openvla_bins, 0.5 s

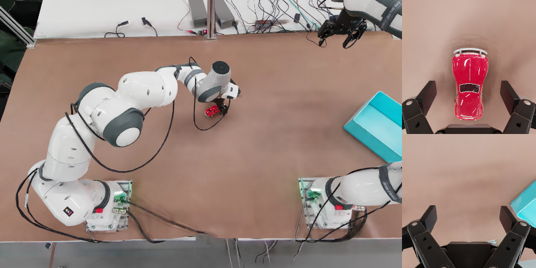R 535 -361 833, 7 39 92, 99 10 -12, 87. L 87 -145 1120, 3 33 94, 53 80 -30, 87. Camera 1030, -3 -34 -94

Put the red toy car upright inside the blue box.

78 147 149 129 136 150 253 110 108 81 128 128 128 255
